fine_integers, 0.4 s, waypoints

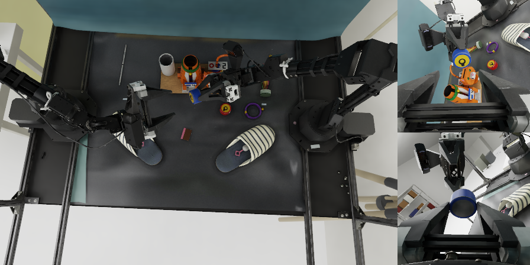R 15 -20 243, -44 89 12, 59 39 -71, 41. L -31 61 279, 41 -87 -27, -72 -13 -68, 61. Camera -269 -23 943, 23 0 -97, 4 -100 1
1458,-2044,24320,-11868,-8386,-2642,4124,-3079,6054,27947,13467,-19218,17533,6095

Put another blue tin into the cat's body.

616,-727,25721,-10971,-7718,-2873,2902,-3100,6053,27957,13450,-19222,17540,6200
